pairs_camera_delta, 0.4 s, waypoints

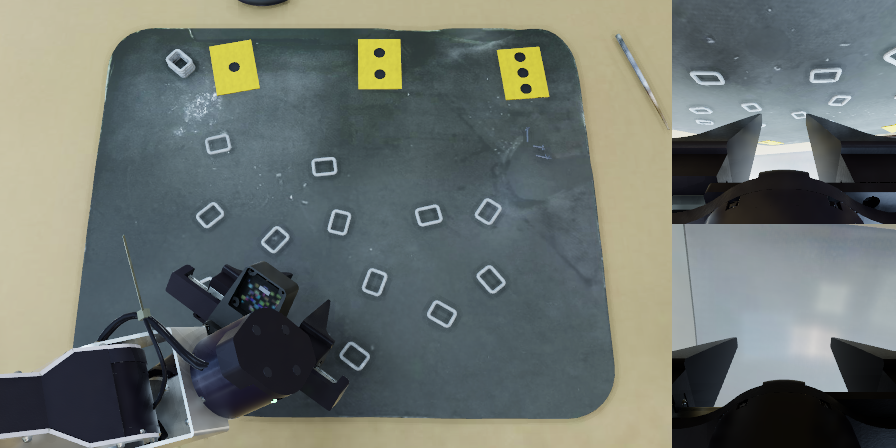R 356 -46 580, 18 -93 32, -98 -12 19, 88. L -29 63 684, 43 -31 85, -81 -54 21, 40. Camera 706, -1 -35 -94

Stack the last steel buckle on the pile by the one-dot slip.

L: position x=+33 y=+63 z=-9 rotation rx=+0.4 ry=+0.4 rz=+0.7 grip=+1
